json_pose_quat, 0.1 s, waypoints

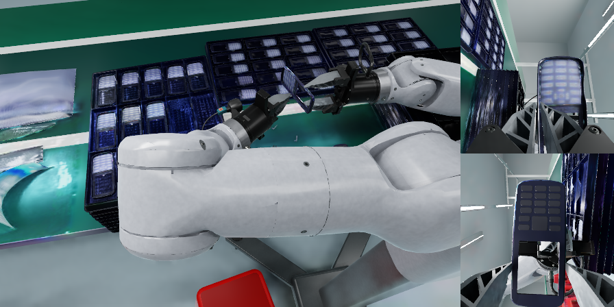R 321 194 274, -2 100 0, -1 0 -100, 51. L 341 224 249, 52 -86 0, 0 0 100, 5. Camera -125 440 762, 55 -9 -83, -17 -99 -1
{"right": {"position": [0.321, 0.194, 0.274], "rotation": [0.707, -0.707, -0.004, 0.008], "gripper": 0.051}, "left": {"position": [0.341, 0.224, 0.249], "rotation": [0.680, 0.682, 0.189, 0.189], "gripper": 0.005}}

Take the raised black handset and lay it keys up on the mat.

{"right": {"position": [0.321, 0.195, 0.274], "gripper": 0.036}, "left": {"position": [0.351, 0.269, 0.244], "rotation": [0.644, 0.713, 0.192, 0.200], "gripper": 0.007}}
